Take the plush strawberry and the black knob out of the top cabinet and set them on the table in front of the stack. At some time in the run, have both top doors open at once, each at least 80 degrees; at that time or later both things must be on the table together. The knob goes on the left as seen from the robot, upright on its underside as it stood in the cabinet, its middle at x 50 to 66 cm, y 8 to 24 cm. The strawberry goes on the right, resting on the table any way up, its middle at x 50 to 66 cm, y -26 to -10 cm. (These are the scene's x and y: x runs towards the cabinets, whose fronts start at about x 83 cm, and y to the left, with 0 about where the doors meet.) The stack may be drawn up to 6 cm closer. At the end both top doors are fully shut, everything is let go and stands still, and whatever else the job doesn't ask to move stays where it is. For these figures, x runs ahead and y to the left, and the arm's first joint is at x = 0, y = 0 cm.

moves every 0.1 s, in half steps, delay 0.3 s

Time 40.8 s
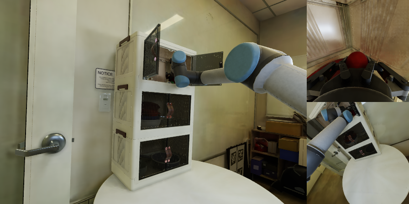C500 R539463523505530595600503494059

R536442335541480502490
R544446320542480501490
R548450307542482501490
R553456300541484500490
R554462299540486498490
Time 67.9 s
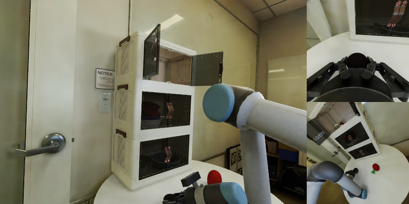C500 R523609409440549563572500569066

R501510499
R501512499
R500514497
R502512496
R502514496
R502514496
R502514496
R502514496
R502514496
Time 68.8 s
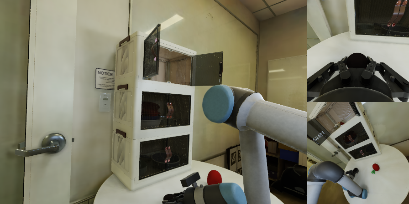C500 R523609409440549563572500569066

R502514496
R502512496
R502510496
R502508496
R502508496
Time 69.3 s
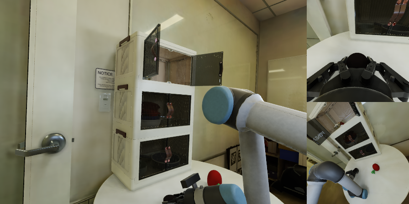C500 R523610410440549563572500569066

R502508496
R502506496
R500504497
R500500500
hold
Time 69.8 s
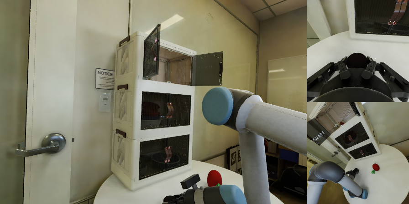C500 R523611409440549563572500569066

R500498500
R500496500
R499494501
R500492503
R500490503
R500490503
R498490504
R498492504501500501519
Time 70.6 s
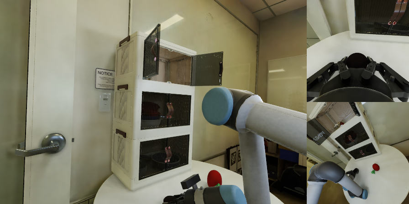C500 R523611409440549563572500569066

R498492504501500501519
R497492503501500501519
R499494501501500501519
R499494501500500500519
R500498500500500500505
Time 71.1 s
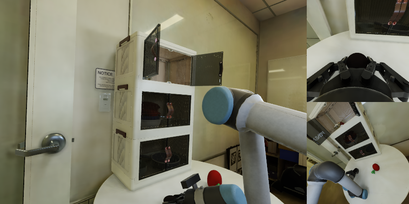C500 R523611409440549563572500570066

hold
hold
hold
hold
hold
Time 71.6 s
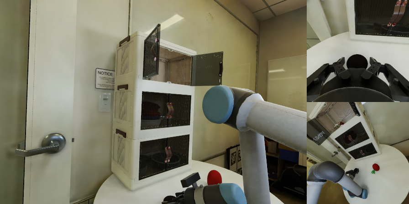C500 R523610410439549563572500570084

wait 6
R496496504501502499500
R484482518504504499500
R465458539511508497500
R439424561517514498500
R413382580526518498500
R388336591533524499500
R365286590537530501500
R390318567530524502500
R378280555532528505500
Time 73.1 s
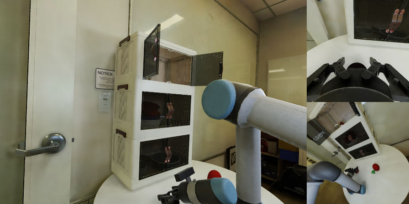C500 R518603416444546569575494566084

R372240537534532509500
R396282524527526508500
R387234506529530513500
R417296497521522510500
R411246477525526515500
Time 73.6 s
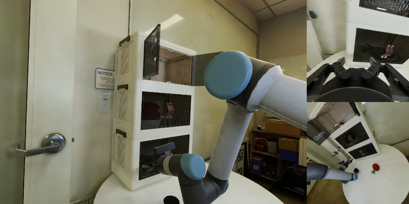C500 R500574427454533583584485552084

R435302476520520512500
R430248456522526517500
R449302461517520515500
R448252437518524519500
R463306447514518514500
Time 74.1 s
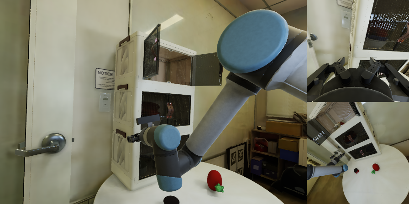C500 R487542426465520591591484539084

R466262424515522519500
R477236403516526523500
R485282418512520519500
R495270405514522520500
R504282402511520520500
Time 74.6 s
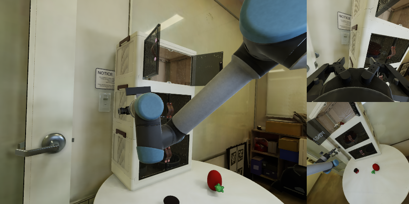C500 R480511419474510596596488527084

R511300407509520519500
R512336422507516516500
R511384445505510511500
R508426465503506509500
R505456479503502506500
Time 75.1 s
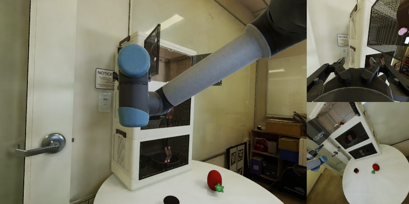C500 R479479406485503599599496515084

R503472486
R503480492
R502484493
R502486496
R502490496
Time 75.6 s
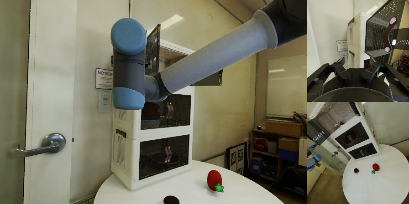C500 R479469401488501599599499512084

R500494497
hold
hold
hold
hold
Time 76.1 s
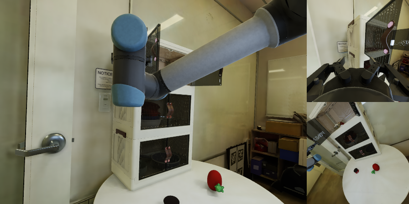C500 R480467400488500599599500512084

hold
R517502520
R562500562
R623500609500496500500
R681500640
R709502641500494500500
R672504607
R641504575
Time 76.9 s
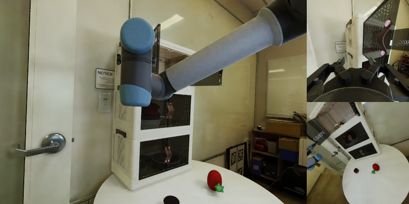C500 R486466406487500599599500513084

R592504545
R556504524
R532504513
R515504507
R510502504
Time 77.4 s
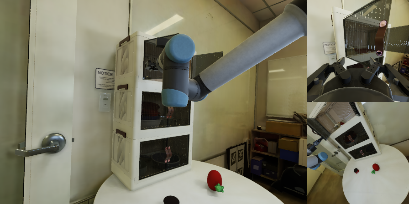C500 R509466421485500599599500515084

R506502503
R503502503
hold
hold
hold
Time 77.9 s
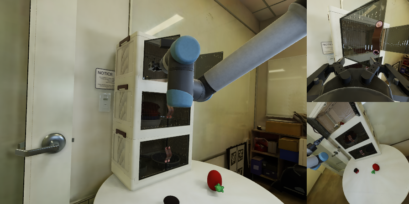C500 R512467422485500599599500515084

hold
R497500506500498500500
R494500525500492500500
R489500552500484500500
R484500582500476500500
R481500607500466500500
R483502627499460499500
R488504636499456499500
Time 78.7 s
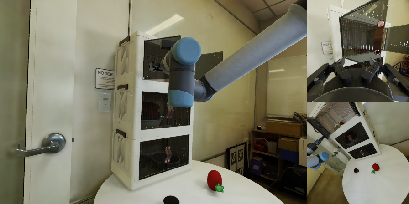C500 R512467425482500598598500518084

R497504636499454499500
R504506626500454500500
R512506611500458500500
R515506591500464500500
R514506567500472500500
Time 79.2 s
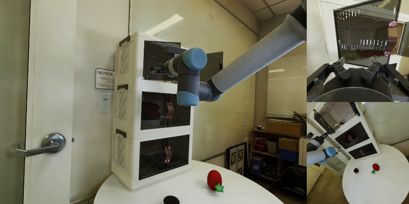C500 R510466443463500593593500537084

R512506544499482499500
R506506527499490499500
R502506514
R500506508
R498506504
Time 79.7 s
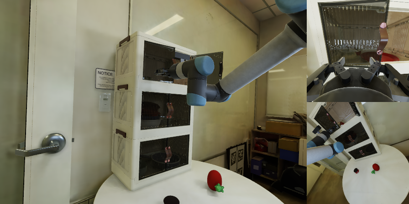C500 R512466455448499585585500552084

R498506504
R498506504
R497504503
R499504501
hold
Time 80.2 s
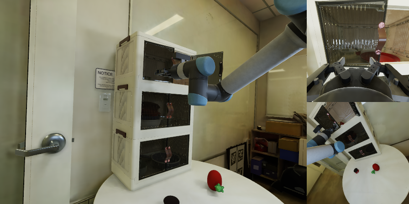C500 R512466456446500584584500554084

hold
hold
hold
hold
R521496508503500503500
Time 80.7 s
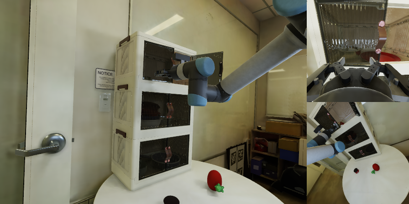C500 R512467457446500584584500554084

R580492529505502509500
R664488553511504517500
R759484568519508523500
R731484556517506520500
R788482543524508522500
R717486522518506516500
R763486503522508515500
R791490477527508511500
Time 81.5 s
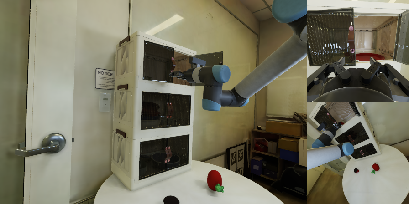C500 R536466464448491585585504552084

R737492473521508508500
R740498453523508503500
R714502443520506500500
R674504445517506498500
R623502455513504499500
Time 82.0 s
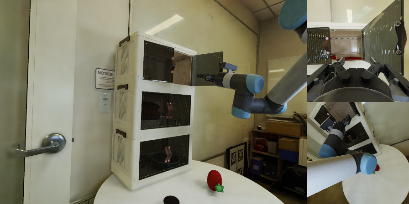C500 R575465466453478585587504549084

R574500468507502499500
R539498480
R517496489
R507496493
R503496494
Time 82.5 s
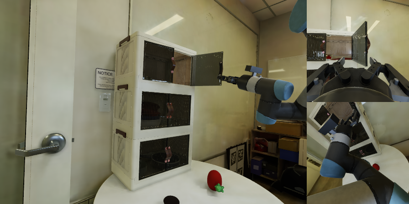C500 R598466459455471585588501547084

R502496496
R500496497
hold
hold
hold
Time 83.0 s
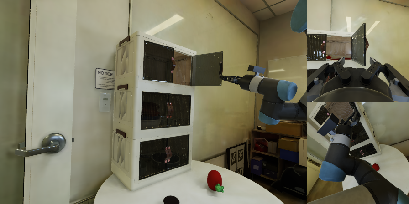C500 R600466458455471585588500547084

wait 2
R495500521
R483500563500496500500
R469502604500494500500
R463504615500492500500
R470504593500494500500
R479506565
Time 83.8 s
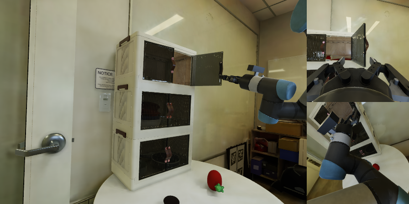C500 R600465460455471584588500547084

R488506536
R494506520
R496506510
R497506506
R498504504
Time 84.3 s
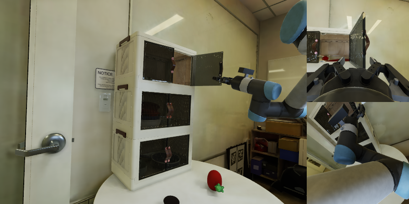C500 R596465472453471583587500550084

R499504501
hold
hold
hold
R452500476496490496500
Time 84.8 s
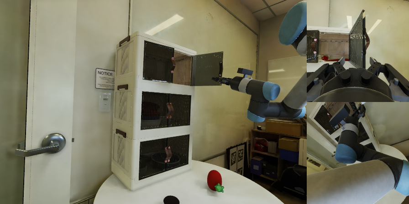C500 R595465474452471583587500550084

R351502416483468488500
R257504347474446478500
R278502355476452481500
R332500382482462484500
R360500388485466487500
R408500421490478493500
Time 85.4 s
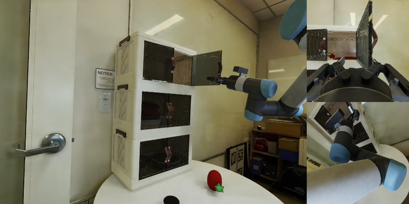C500 R582466467443478579581500558085

R438498443494484494500
R463496464497490497500
R481496480
R492494488
R496494493
